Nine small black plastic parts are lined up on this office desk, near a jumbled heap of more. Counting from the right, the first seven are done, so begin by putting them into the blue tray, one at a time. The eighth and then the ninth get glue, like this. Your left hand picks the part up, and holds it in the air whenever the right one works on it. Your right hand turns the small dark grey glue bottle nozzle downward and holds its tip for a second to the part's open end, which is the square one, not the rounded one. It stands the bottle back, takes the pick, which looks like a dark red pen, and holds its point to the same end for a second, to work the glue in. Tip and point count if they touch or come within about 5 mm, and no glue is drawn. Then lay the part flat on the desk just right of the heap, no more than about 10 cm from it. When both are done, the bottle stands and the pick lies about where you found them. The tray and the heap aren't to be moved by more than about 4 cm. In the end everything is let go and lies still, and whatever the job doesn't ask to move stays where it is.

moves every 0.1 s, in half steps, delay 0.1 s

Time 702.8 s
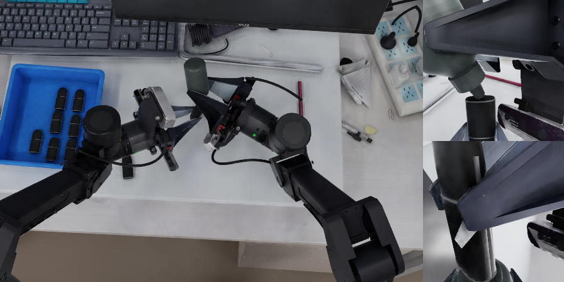C570 R493730359413479545464464414039 L496749355589516544544499410020

R500508504 L500490502
R500508502 L500490500
R500506500 L500492500
R500506500 L500492500
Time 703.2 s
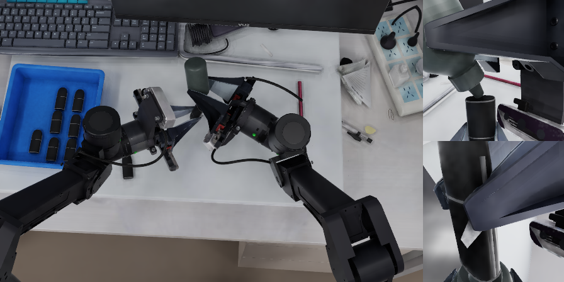C570 R494730360413478545464464414039 L496749355588515544545500411020

R500506500 L500490500
R500506500 L502490500
R500504500 L502490500
R500504500 L502490500
R500504500 L502490502
R500504500 L502490502
R500506500 L500492500
R500504500 L500490500
R500504500 L502490500
R498504500 L502490502
L502490502
L500490500
L502490500
L502490502
L502490502
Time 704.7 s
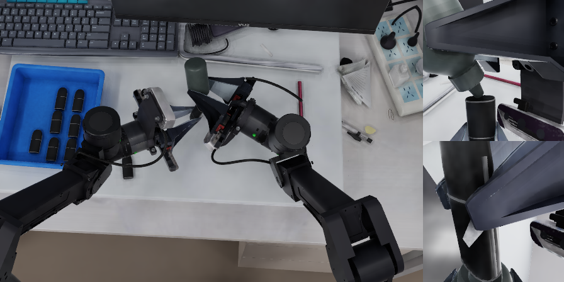C570 R494730360413479545464464414039 L496749355588515544545500411020

L500490502
L502490500
L502490500
L500490500
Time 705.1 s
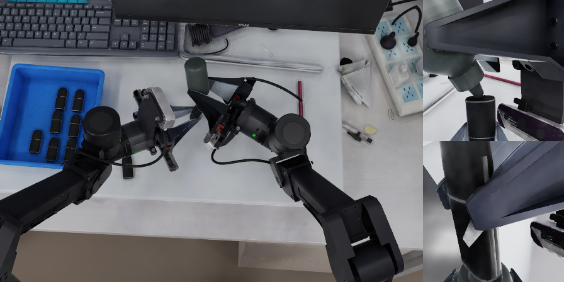C570 R494730360413479545464464414039 L496750355588515544545500411020

L502488500
L502488500
R511482493487496507490 L502488502
R525462488473492514490 L502488502
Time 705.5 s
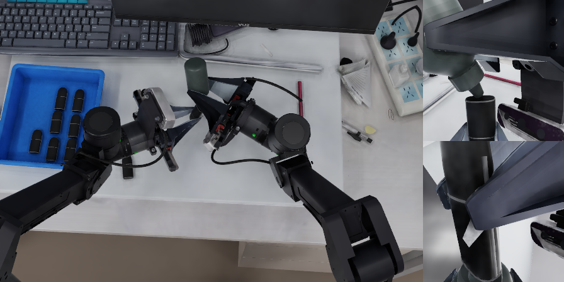C570 R494731360413479546464463414039 L496750355588515544545500411020

R521464488442484533490 L500488502
R511470493422480547490 L500494500
R506480496408476554490
R506478498404476556490
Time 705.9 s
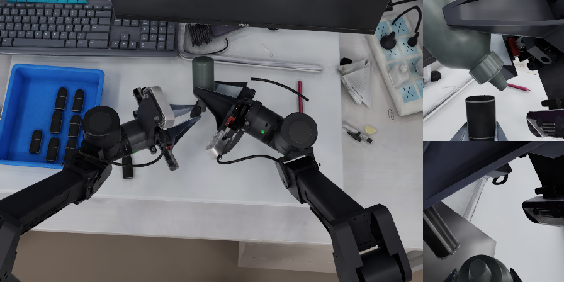C570 R496729358413482545481427434039 L496748355589513544545501410020

R506476498404476558490
R506476498402478558490
R506474498404478558490
R506474498402478558490
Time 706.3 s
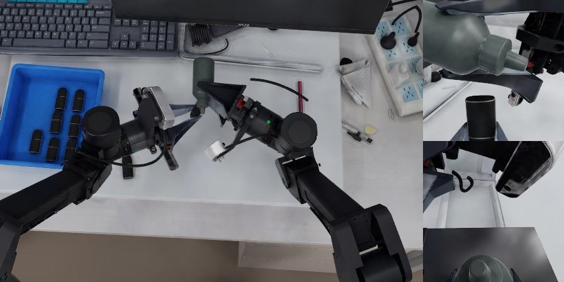C570 R496728358413482545515402490039 L496748355589513544545501411020

R506474500402478558490
R506474500402478558490
R506474500404478558490
R506472500404478558490
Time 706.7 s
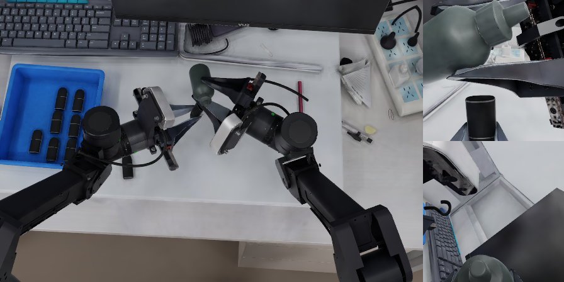C570 R496728358413482546542425551039 L496748355589514544545501410020

R525490508429496540490
R544508518453514518490
R554522526468526505490
R557526529472530500490
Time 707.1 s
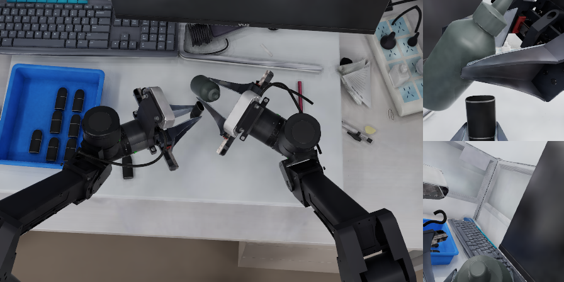C570 R500731360416488553553463576039 L496748355589514544544501410020

R556526527472530498490
R556524527474528498490
R556526527474528498490 L511508487484506503490
R554528528474528498490 L522516472468510507490
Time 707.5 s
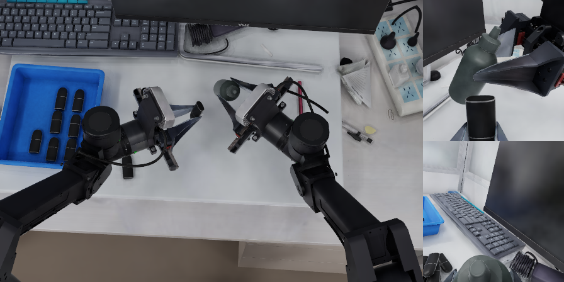C570 R509740364426504567565477573039 L496748355589514544544500410020

R554528528474528498490 L531522459458514507490
R554526528474528498490 L531526457454514508490
R556524527474528496490 L529528460452514508490
R555520530476528496490 L529526460454514508490
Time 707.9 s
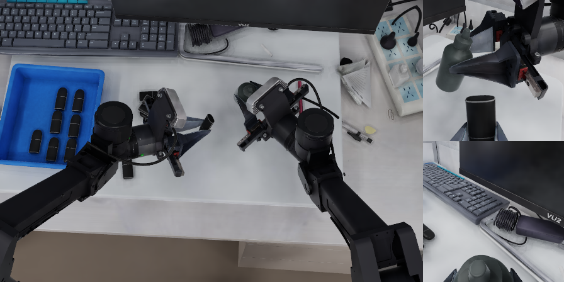C570 R518750369438523575575489565039 L501752347591527531537481409020

R555520530478528498490 L529528460454514508490
R553524530476528498490 L527530458457514510490
R546532528478524498490 L516520473470510506490
R540540525480522498490 L507512487486506503490
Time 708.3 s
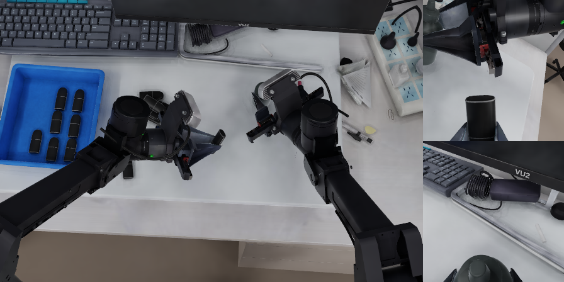C570 R528758373452540578584496554039 L506756340591538516532460414020

R525534516490514499490 L502506498
R513522513498508500490
R505504512
R505508508502502500490
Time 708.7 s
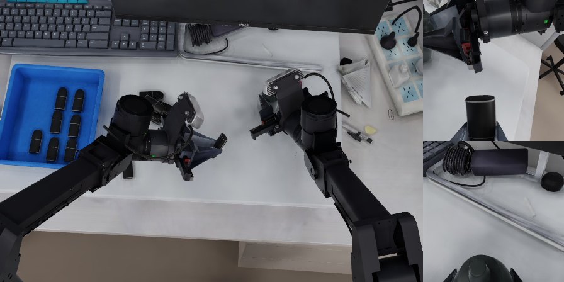C570 R531766375458547578588499548039 L506757339591539513531457415020

R506508505500502500525
R506508503498504500525
R506502503498504500518
R505486508
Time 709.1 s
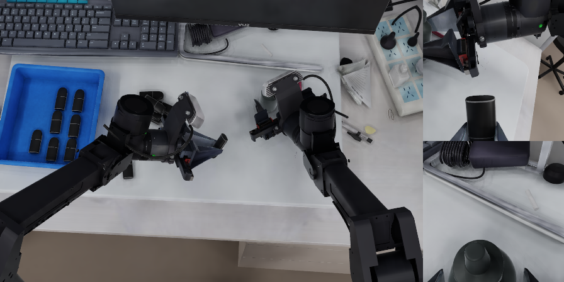C570 R531769375459549576588500548060 L506757339591539513530457415020

R503482508506502502500
R503480510508502501500
R503480510508502501500
R513466491506498498500
R520456476505494494500
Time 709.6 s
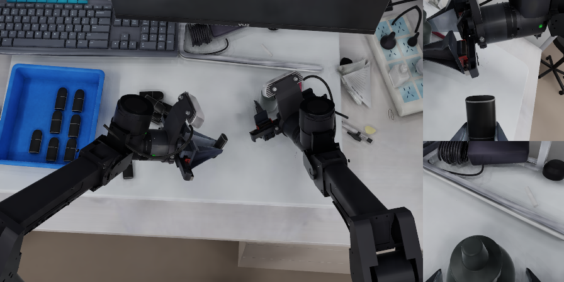C570 R532769374459550576588499548061 L506757339591539513530457415020

R524452472505492494500
R520460476505492494500
R514470479503494494500
R513472485504496496500
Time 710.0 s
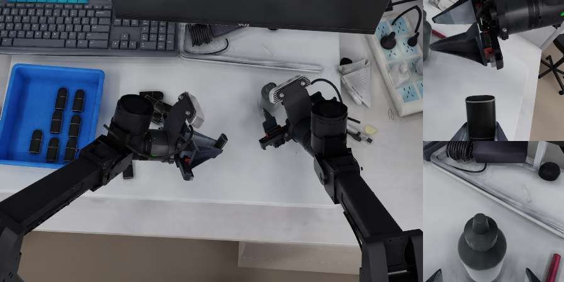C570 R535764368458553574586495551061 L506757339591539513530457415020

R511472491506496498500
R510476495506498500500
R508478497505492494496
R510478495503488488500
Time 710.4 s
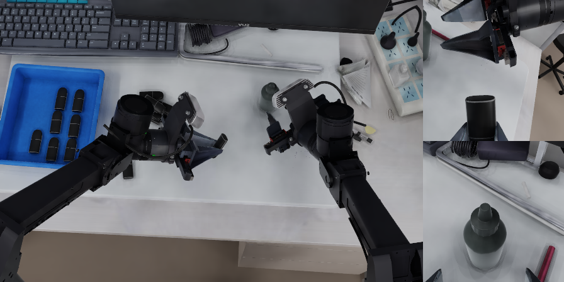C570 R537763366458555572584493554061 L506757339591539513530457415020

R512474495503486486500
R512472497505486486500
R508476501505490492500
R504480504506494498500
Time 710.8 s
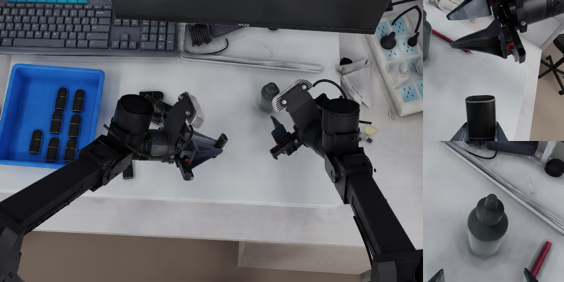C570 R538762364457560568578488561059 L506757339591539513530457415020

R502480506506498500500
R501478508508500501500
R501478510508500501500
R501476510508500501500
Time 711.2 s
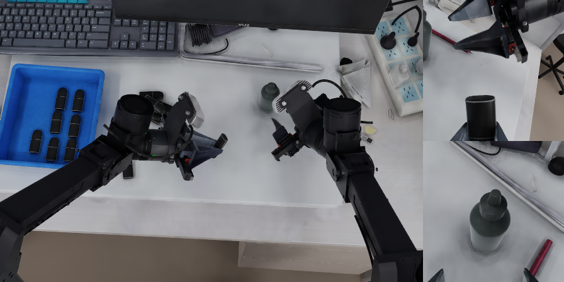C570 R539762363457561566577487562058 L506757339591539513530457415020

R501478510508500501500
R501478510508502503500
R501478510508502503500
R501478510508502501500
R501478510508500501500
R503478510508500501500
R503478510508502501500
R501478510508502503500
R508478505505490490495
R514476501502478478495
R518476495502470470493
R517486491499468468495
R517490489497468466493
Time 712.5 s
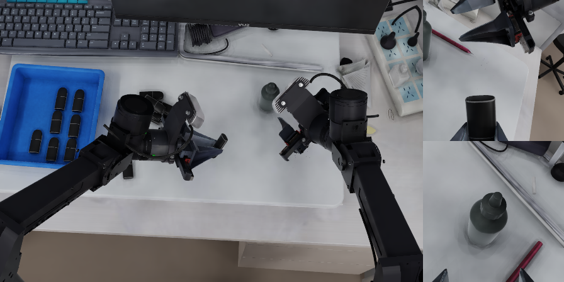C570 R541760362458568560566477572052 L506757339591539513530457415020

R517488491497468466495
R519490492497470466493
R520494496497470466495
R518498499497470466494
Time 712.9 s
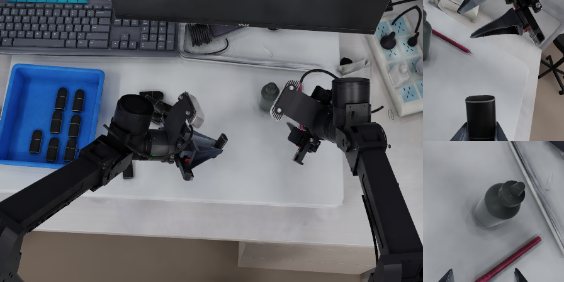C570 R543759360462578549544469584044 L506757339591539513530457415020

R516500501497470466500
R510498503515440459500
R504494504532410451500
R502492504544392446500
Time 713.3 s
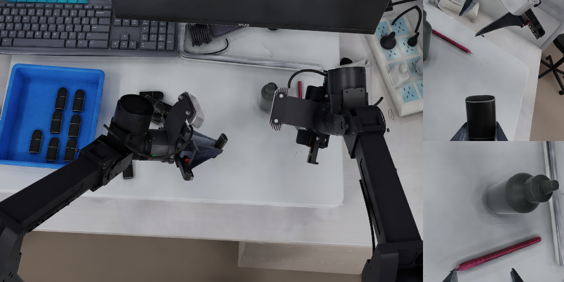C570 R545761359468586540510461592040 L506757339591539513530457415020

R503490508548388446500
R503488508548386446500
R503488508550386446500
R505492508530414453500
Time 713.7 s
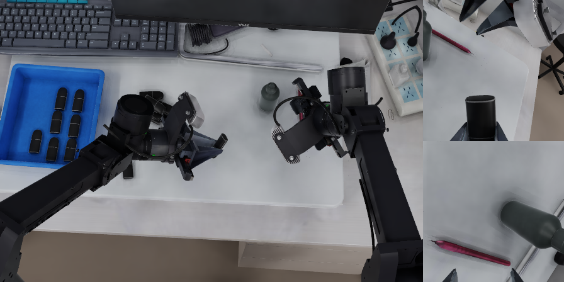C570 R545762358468586539438450561040 L506757339591539513530457415020

R509496509513444461500
R511498509501462464492
R512504505497468464492
R514504505497468464492
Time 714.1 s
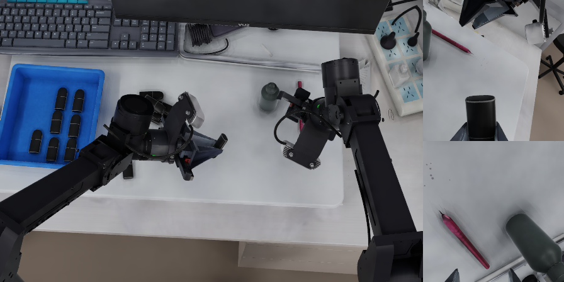C570 R546763358476591534411465529035 L506757339591539513530457415020

R514504505497470466500
R515502507495470466494
R514502505495470464500
R514502505498474470495
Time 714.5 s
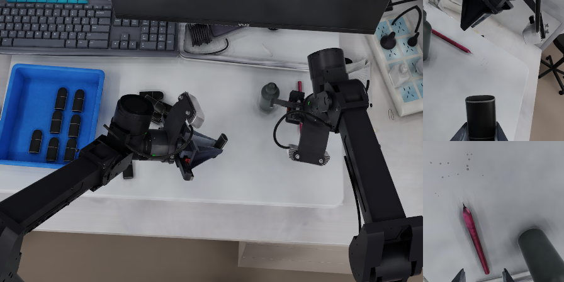C570 R548764359489596526402486511028 L506757339591539513530457415020

R514500503498480476500
R510496505501490486500
R506494505503496492500
R504492506
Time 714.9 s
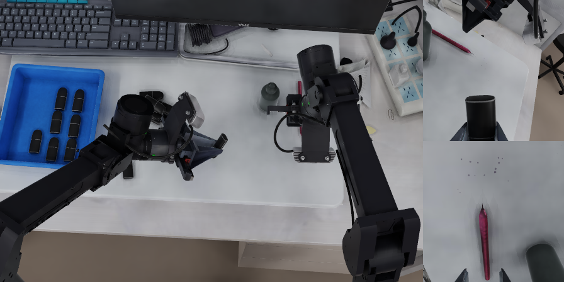C570 R550765358498597523400498499024 L506757339591539513530457415020

R507492507
R507492507
R504492506
R504492506
R507492507
R505492508
R504492506
R504492506
R504492506
R506494505
R505514514506502500500
R506534520508502499500
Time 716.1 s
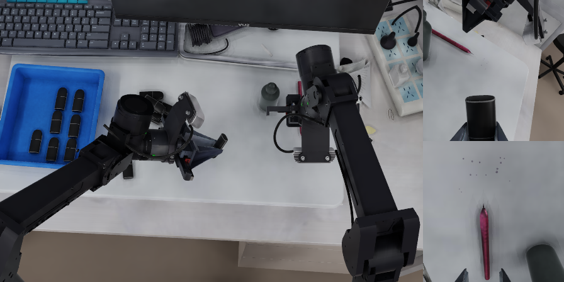C570 R550766359499597523400499499024 L506757339591539513530457415020

R504546526512502499500
R504548528512502499500
R504542528512502501500
R504536526512502501500
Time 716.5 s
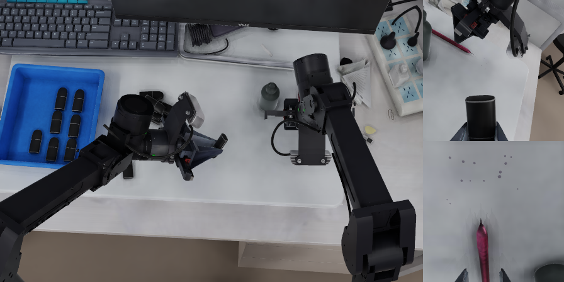C570 R550775361499596527400499499024 L506757339591539513530457415020

R506528520508502499500
R503520516
R505508512
R504504506
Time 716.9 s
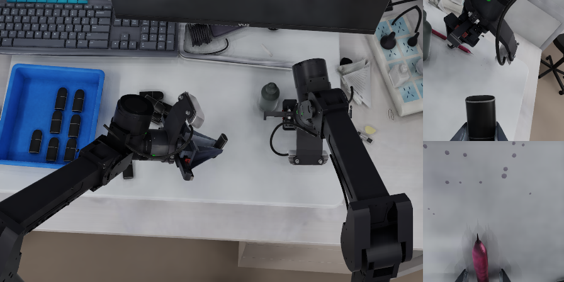C570 R550779364499595530400499499024 L506757339591539513530457415020

R504504504502500500495
R504502504502500500495
R502502502500500500478
R502502500500500502480
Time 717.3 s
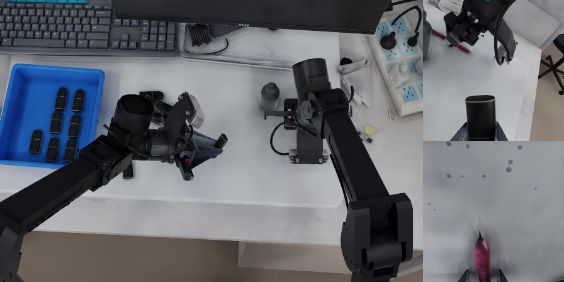C570 R550779364500595531400500499015 L506757339591539513530457415020

R500504500500500502492
R500504500500500502493
R500502500500500502493
R500502500500500502493
R495460490499502512493
R493416483498504520493
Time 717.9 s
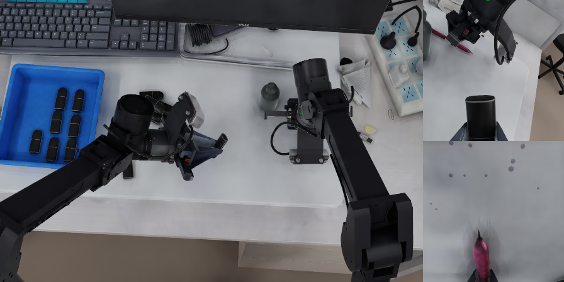C570 R550779364499595531400499499008 L506757339591539513530457415020

R476384476500506530493
R460376477503508534493
R443390471499506538493
R437394469497508540493
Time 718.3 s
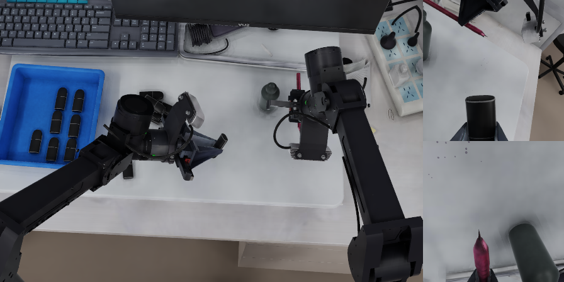C570 R545761360484594531402482502008 L506757339591539513530457415020

R436420479497508540493
R435444489499508538493
R434476499499508536493
R430486508501508536493
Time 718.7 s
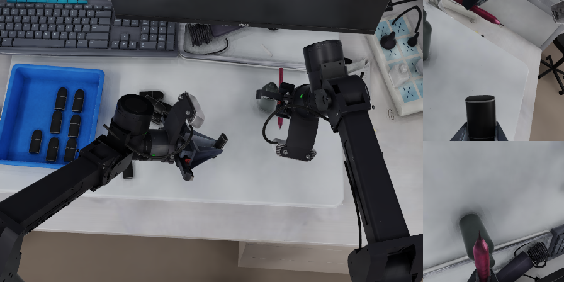C570 R533749357464589530408461506008 L506757339591539513530457415020

R429490514501508538493
R433490516503506536493
R453490512502506526493
R461490511502504522493
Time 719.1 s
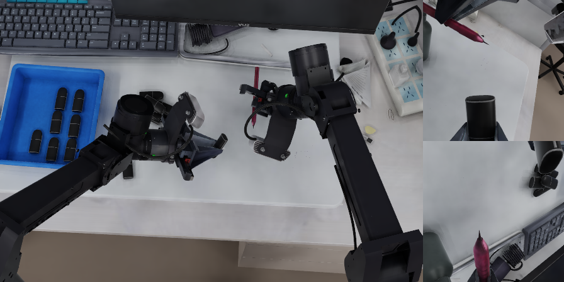C570 R521749358449581530417444510008 L506757339591539513530457415020

R465490511502504522493
R463492509502504522493
R467494509501504518493
R477490508503502514493
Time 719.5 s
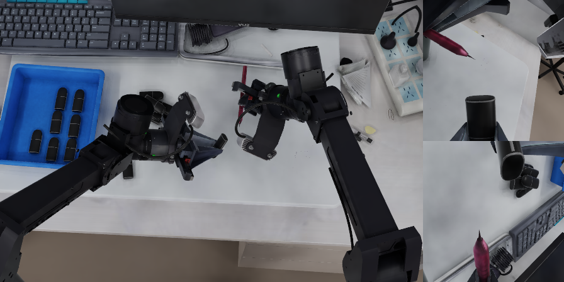C570 R515749359442575531424436512008 L506757339591539513530457415020

R482490503503502514493
R486494497501502516493
R483492493501502518493
R484484495503502518493
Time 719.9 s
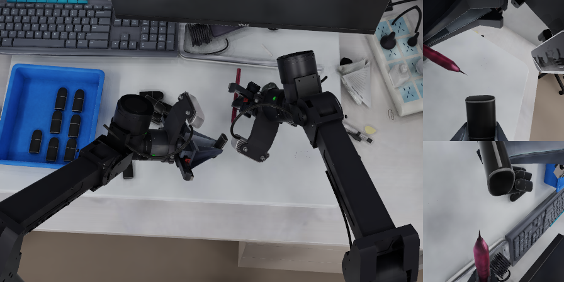C570 R513751358438572531428432514008 L506757339591539513530457415020

R484482495505502518493
R488482499505502512493
R492482503505502508493
R494482504504500506493
